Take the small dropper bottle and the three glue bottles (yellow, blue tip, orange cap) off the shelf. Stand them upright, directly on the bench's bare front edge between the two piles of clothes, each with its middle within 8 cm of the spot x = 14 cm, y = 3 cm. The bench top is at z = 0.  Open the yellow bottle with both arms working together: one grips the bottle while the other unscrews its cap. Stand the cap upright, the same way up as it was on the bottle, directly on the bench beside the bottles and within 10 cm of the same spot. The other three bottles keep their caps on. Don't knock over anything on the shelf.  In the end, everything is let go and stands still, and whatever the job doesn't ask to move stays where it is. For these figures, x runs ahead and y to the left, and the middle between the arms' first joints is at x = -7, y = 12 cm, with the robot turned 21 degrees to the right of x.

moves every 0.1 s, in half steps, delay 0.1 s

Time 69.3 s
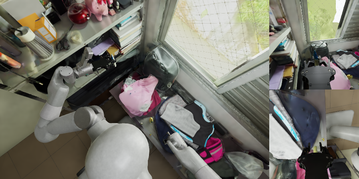C572 R563756238501600500416500445036e592644181 L475667352586520548549497413017e381683258

L554546486500516500490
L553548482498516499490
L550548482500516497490e503514524
L548548478500514497490e504514520
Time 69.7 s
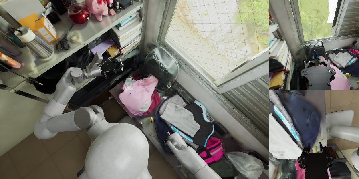C572 R563756238501600500416500445036e592644181 L486677349590520538539497408017e381684262

L548546475500514497490
L546548474501514498490
L546548468501512498490
L544548467500512497490
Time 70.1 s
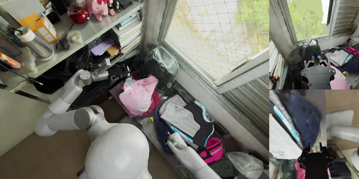C572 R563756238501600500416500445036e592644181 L496688343594518528529497404017e381685266

L544544464500512497490
L540544463498512499490
L538546459498512499490
L537546460501510498490
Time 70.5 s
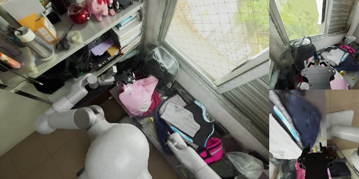C572 R563756238501600500416500445036e592644181 L505697335597516520520497402017e382686269

L535544456501510498490e506514508
L533542452498510499490e506516508
L532540454498510499490
L529542454500510500490
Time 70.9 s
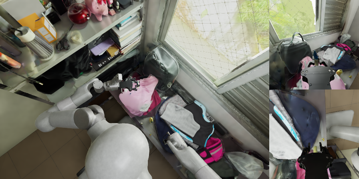C572 R563756238501600500416500445036e592644181 L512706325598515513513497401017e383688272

L529542451501510498490
L529540448501510498490
L526540446498510499490
L523540446498510499490
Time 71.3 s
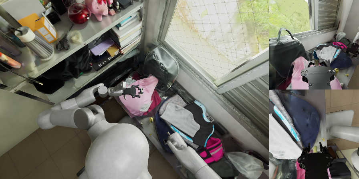C572 R563756238501600500416500445036e592644181 L518714314599514505506498400017e384690274

L523542446500510500490
L523542446500510500490
L522542445500510500490
L519542448500510500490
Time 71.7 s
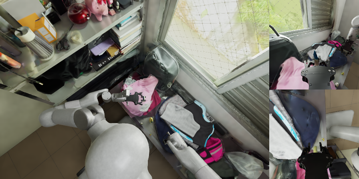C572 R563756238501600500416500445036e592644181 L523722302599514498498498400017e386694275

L516542448500510500490
L516544448500508500490
L516544448499508502490
L513546448499508502490
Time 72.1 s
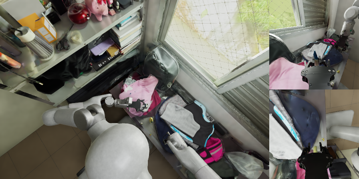C572 R563756238501600500416500445036e592644181 L526730292599515492492499400017e388697275

L512548450502508501490
L511548451502508501490
L512548452500508500490
L511552451499508502490e521528479
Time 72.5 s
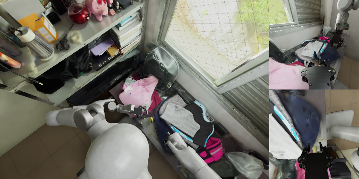C572 R563756238501600500416500445036e592644181 L528739281598516486485499401017e391702274

L509554450500510503490
L508552451500508503490
L507554453500508503490
L508554451499508502490
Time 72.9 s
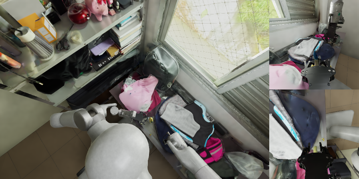C572 R563756238501600500416500445036e592644181 L530749271596517479479499402017e395707270

L507556453502508501490
L507556453502508501490
L505552457500508503490
L505552457500508503490
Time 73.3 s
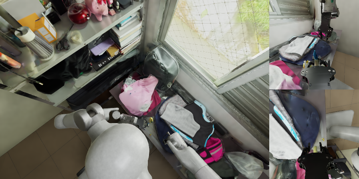C572 R563756238501600500416500445036e592644181 L531762260594519473473500404017e400712268

L505554457500508503490
L502534473
L503530479500504500490
L503536476502504501490
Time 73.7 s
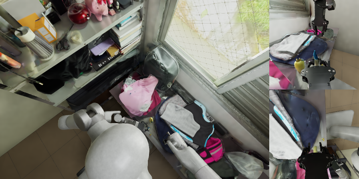C572 R563756238501600500416500445036e592644181 L532769254593520469468500405017e404715266

L501536474500504503490
L501528480
L502526486500502500490
L501524490500502500490
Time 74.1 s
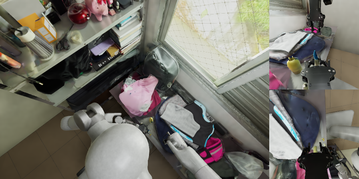C572 R563756238501600500416500445036e592644181 L532775249592521467466500406017e406717265

L501518493502502501490
L500514494
L500512497
L498514499
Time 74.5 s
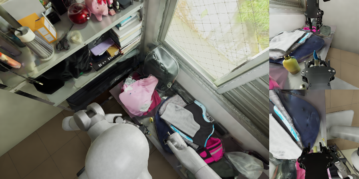C572 R563756238501600500416500445036e592644181 L532778248592521466465500406017e408718265

L500516500
L500516500
L502512501
L499510502
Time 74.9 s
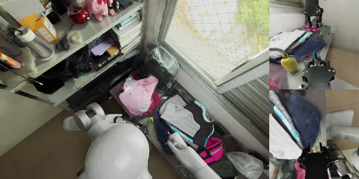C572 R563756238501600500416500445036e592644181 L533780247592520466465500406017e409719265

L496510502
L496510502
L496510502
L496510502
L496508502
L496508502
L496508502
L496508502500502503517
L496508502500502503517
L496508502500500503515
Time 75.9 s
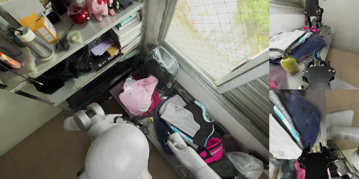C572 R563756238501600500416500445036e592644181 L532781247591521465465500406029e410719265

L499500502500500500505
hold
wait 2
L486490504
L472482510
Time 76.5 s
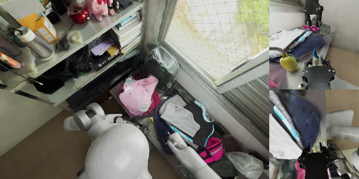C572 R563756238501600500416500445036e592644181 L532780247591521465465500407033e408718265

L467466517
L469454521501498498500
L483440535510490498500
L495434549514484499500
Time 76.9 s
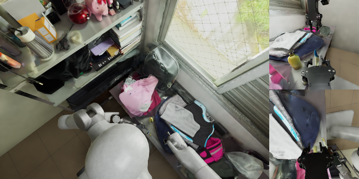C572 R563756238501600500416500445036e592644181 L526772252592522469467503406033e401713267

L507424562517480496500
L515422571521476494500
L520418578524474494500
L523416581525472495500
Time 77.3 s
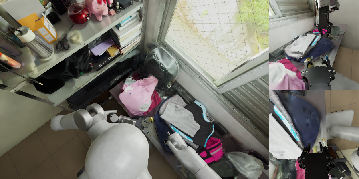C572 R563756238501600500416500445036e592644181 L529757267597523487483517403033e396707264

L522418582526470494507e493490465
L522418582525470493507e501496462
L517420584525470493505
L516420585526472494500
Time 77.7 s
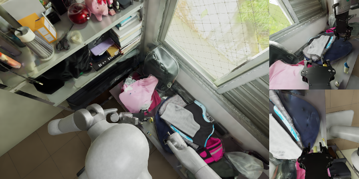C572 R563756238501600500416500445036e592644181 L533741284597519512504536407039e395706259

L512422584526472494500
L510420586528472492500
L508420586526472491500
L506420585526470491500
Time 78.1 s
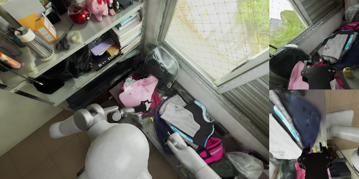C572 R563756238501600500416500445036e592644181 L535726301594511533523553418039e398708256

L502420584528470492500
L500418582526472491500
L496418581526472491500
L493418578528470492500
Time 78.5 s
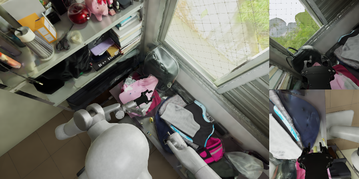C572 R563756238501600500416500445036e592644181 L535713315586501551538565434039e403713255

L488416575526470494500e546532492
L485414572525470493500e549532498
L481414571523470491500
L479412567526470491500
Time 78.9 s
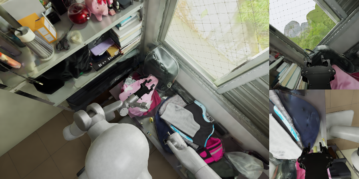C572 R563756238501600500416500445036e592644181 L532698330574487566552574457039e412719255

L472408563525468493500
L469410558523468491500
L463406552522468490500
L460408550521468491500e546522542
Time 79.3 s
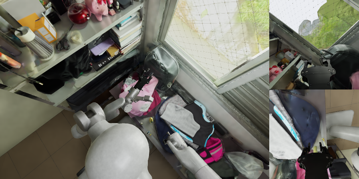C572 R563756238501600500416500445036e592644181 L526680342556471577562576483039e421724259

L454406544521466491500e545520549
L453400536522468490500
L447404531519468490500
L440406530518466489500
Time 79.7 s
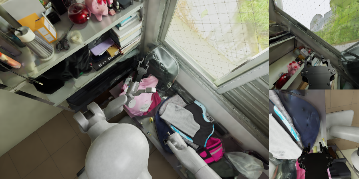C572 R563756238501600500416500445036e592644181 L517662351535457583567574510039e430728266

L432408523515466486500
L429412518514466483500e548504552
L424418511513466482500e547502549
L421418506513466482500
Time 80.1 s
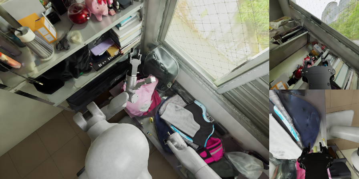C572 R563756238501600500416500445036e592644181 L502645356509447584567565534039e440729274

L417428505508468478500
L412432501508468478500
L420446497506472481500
L429456497506476481500e556496503
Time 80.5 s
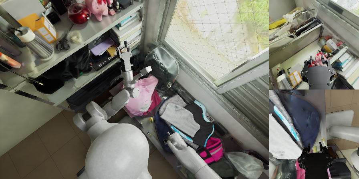C572 R563756238501600500416500445036e592644181 L486631356483442579565554554039e451729281

L433462495504480483500e558496497
L432468496502480483500
L429470494503480481500
L431470494504480483500
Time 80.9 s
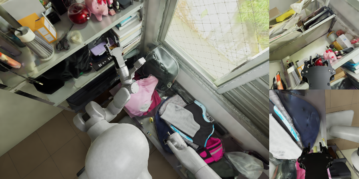C572 R563756238501600500416500445036e592644181 L470623355462443573561544566039e461727284

L430472492504482483500
L428476491503482481500e548486512
L428478491503482481500e550484509
L428482491503482481500
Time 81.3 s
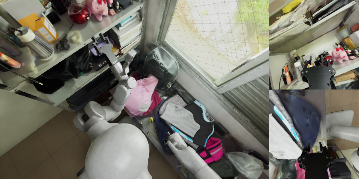C572 R563756238501600500416500445036e592644181 L458619354448446566557537574039e467725287

L425482488503482481500
L427484490502484483500
L427486487503484481500
L424490484503482481500
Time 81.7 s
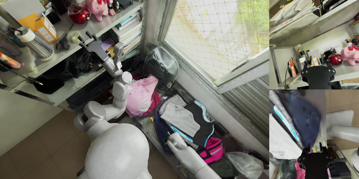C572 R563756238501600500416500445036e592644181 L442615352433453558550528582039e475721293

L425490486503484481500
L425494486503484481500e536472523
L425496483503484481500e536470523
L428500485502486483500
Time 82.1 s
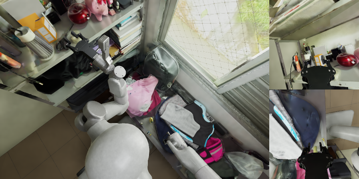C572 R563756238501600500416500445036e592644181 L427614349422461548544521588039e480715298

L428500485502486483500
L424502481502484483500
L426504481503486481500
L428506483503486481500e526462528
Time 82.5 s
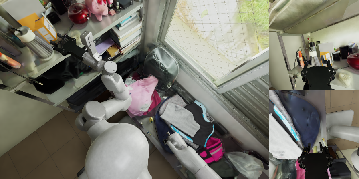C572 R563756238501600500416500445036e592644181 L413614346413470540537515592039e484709304

L426508481502486483500e527458526
L428512483500486482500
L428516483501486480500
L428516480503486481500
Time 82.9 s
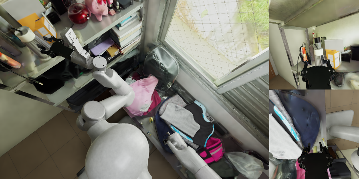C572 R563756238501600500416500445036e592644181 L398616342407481531529510595039e487701311

L429518481502488483500
L431518482502488483500e516448530
L429520481502488483500e519442527
L429526484503488481500
